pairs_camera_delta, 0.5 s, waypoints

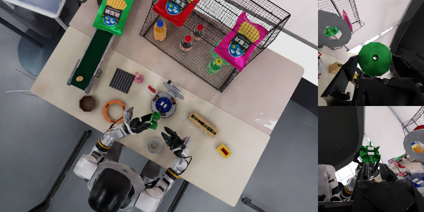R 24 109 1098, -57 -69 -45, 43 -72 55, 23. L -30 59 1056, 86 -35 -38, -23 41 -88, 77. Camera 1268, 0 -9 -100

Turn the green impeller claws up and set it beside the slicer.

R: position x=-19 y=-8 z=-3 rotation rx=+3.4 ry=-3.8 rz=-3.0 grip=+3 | L: position x=+0 y=+0 z=+0 rotation rx=-0.3 ry=+0.7 rz=+0.4 grip=-41
